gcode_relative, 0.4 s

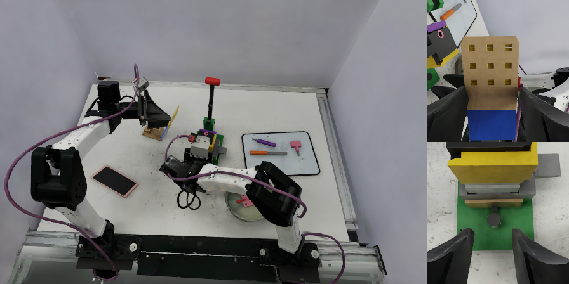R 295 7 80, 84 -15 -52, -19 -98 -2, 39. L 368 118 251, 20 -97 -14, -31 -20 93, 55. Camera -152 -48 935, 54 1 -84, 3 -100 1

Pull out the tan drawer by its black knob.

T1 G91 G1 X-0.3 Y0.6 Z-1.0 A0.0 B0.0 C0.0 S40.1
T2 G91 G1 X7.0 Y7.9 Z9.9 A-5.2 B9.6 C9.1 S13.8
